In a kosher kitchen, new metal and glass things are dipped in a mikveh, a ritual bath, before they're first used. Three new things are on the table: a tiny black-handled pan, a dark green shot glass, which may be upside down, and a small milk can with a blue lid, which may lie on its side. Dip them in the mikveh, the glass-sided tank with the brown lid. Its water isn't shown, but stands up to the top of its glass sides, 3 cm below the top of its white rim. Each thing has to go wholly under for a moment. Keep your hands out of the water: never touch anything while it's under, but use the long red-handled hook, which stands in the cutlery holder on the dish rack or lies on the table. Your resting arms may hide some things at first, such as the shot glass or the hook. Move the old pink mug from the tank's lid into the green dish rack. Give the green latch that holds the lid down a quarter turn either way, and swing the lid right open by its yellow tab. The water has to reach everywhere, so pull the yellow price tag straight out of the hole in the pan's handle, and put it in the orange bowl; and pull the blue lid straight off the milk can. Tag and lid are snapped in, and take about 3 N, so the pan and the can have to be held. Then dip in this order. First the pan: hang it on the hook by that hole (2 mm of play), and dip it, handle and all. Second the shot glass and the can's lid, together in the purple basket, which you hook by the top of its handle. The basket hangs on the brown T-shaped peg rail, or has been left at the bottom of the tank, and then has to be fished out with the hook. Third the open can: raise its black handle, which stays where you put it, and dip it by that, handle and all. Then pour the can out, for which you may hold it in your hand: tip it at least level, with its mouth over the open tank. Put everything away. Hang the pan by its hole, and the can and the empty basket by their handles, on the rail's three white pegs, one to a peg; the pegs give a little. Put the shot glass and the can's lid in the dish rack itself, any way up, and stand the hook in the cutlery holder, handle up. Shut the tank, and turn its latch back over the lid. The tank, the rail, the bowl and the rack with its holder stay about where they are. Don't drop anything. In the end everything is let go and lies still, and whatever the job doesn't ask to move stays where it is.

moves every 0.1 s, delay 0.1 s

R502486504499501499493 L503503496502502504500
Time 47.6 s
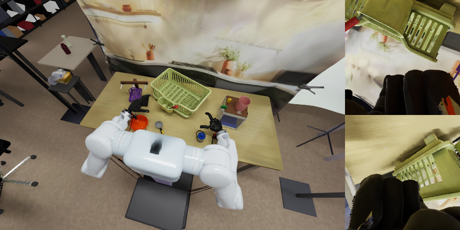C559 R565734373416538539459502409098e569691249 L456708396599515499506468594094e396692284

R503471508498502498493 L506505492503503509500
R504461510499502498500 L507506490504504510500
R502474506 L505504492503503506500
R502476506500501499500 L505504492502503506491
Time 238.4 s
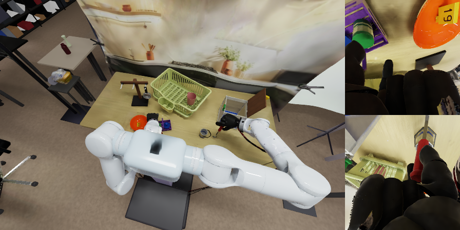C559 R582707349464591481550501414015e609628256 L468737375531594512464500593045e432695266

hold
R496506502501503501490 L504511497
R493512504501505501490 L508522494500500501500
R487511501 L508524493
R485504502 L507519496
R484500504 L506515500
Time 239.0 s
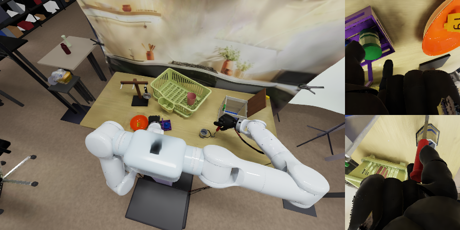C559 R578710351463591483546502411015e609629256 L470745373530595512464500593045e433695266

R485500505 L505512502
R491500503 L503506502500500500460
R497499501 L501501501500500500460
R500493500 L500499501500499500473
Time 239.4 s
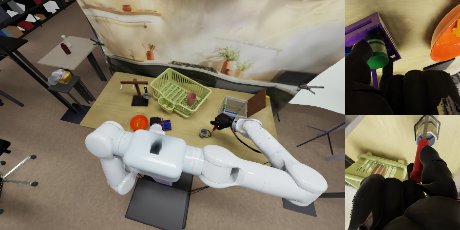C559 R574710352463591483547502412015e610630257 L472748373530595511465500594030e433695267

R500486500 L500499501500499500473
R501483500 L500499502500500500473
R501483500
R500483500
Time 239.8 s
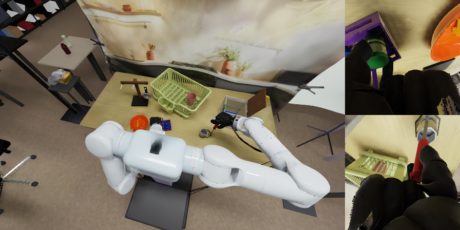C559 R574705352463591483546502411015e609628256 L472748374530595511464500593030e434695267

R499483501
R496484502
R495484502
R493485502
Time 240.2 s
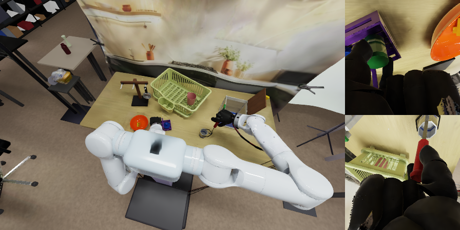C559 R573698353463591483546502411015e609627254 L472748374530595511464500593030e434695267

R492486503
R490488504
R488489504
R487490505
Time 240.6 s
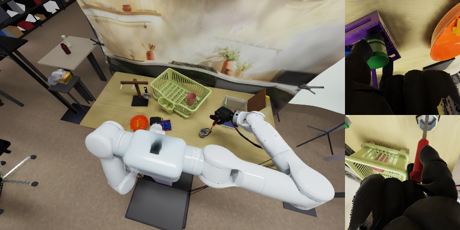C559 R569693354463591483546502411015e609626254 L472748374530595511464500593030e434695267

R486491505
R486493505
R485494505
R486496505
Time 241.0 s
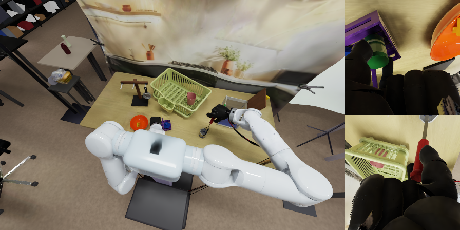C559 R563690356463591483546502411015e609628256 L472748374530595511464500593030e434695267

R487497505
R492492503
R496486501
R500484501
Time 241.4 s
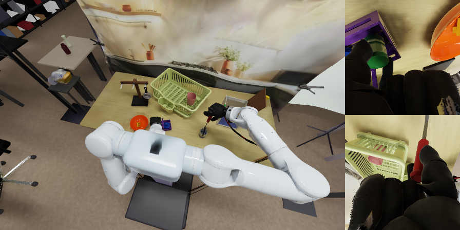C559 R559688357462591483546502411015e610629257 L472748374530595511464500593030e434695267

R501486500
R501489500
R501494500
R501494500
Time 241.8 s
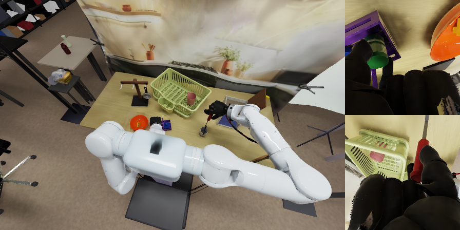C559 R559683357463591483547503412015e609628256 L472748374530595511464500593030e434695267

R501493500
R501492500
R501492500
R501493500
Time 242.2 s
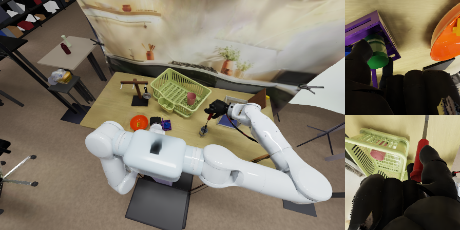C559 R559681357463591483547502412015e609628256 L472748374530595511464500593030e434695267

R501496500
hold
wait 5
R501498501 L499493499
R503496501500501500490 L498485499
